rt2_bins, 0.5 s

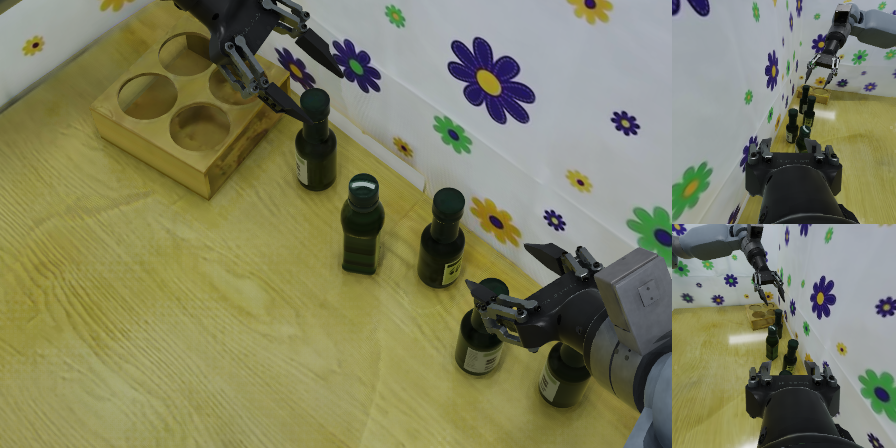R 586 -164 197, 25 76 -60, 96 -26 8, 63. L 619 91 198, 23 -79 -57, -97 -26 -4, 64. Camera 123 -395 1065, 39 36 -85, 68 -73 0

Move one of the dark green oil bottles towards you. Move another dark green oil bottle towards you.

0 128 119 135 72 148 159 103 125 133 133 190 148 94 102
